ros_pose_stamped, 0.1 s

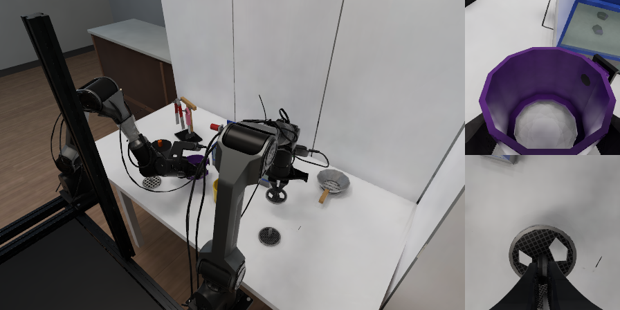R 345 -244 111, 8 4 -100, 38 -93 -1, 9. L 294 72 49, 78 5 -62, 21 -96 19, 78. Camera -252 -534 764, 61 48 -63, 62 -78 0
right_pose: {position: {x: 0.3450, y: -0.2437, z: 0.1113}, orientation: {x: -0.980, y: -0.192, z: -0.044, w: 0.013}}
right_gripper: {position: 0.0092}
left_pose: {position: {x: 0.2941, y: 0.0716, z: 0.0489}, orientation: {x: 0.888, y: 0.140, z: 0.435, w: 0.040}}
left_gripper: {position: 0.0778}

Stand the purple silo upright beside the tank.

right_pose: {position: {x: 0.3454, y: -0.2830, z: 0.0711}, orientation: {x: -0.982, y: -0.188, z: 0.005, w: 0.010}}
right_gripper: {position: 0.0000}
left_pose: {position: {x: 0.3028, y: 0.0660, z: 0.0502}, orientation: {x: 0.854, y: 0.090, z: 0.512, w: -0.042}}
left_gripper: {position: 0.0364}
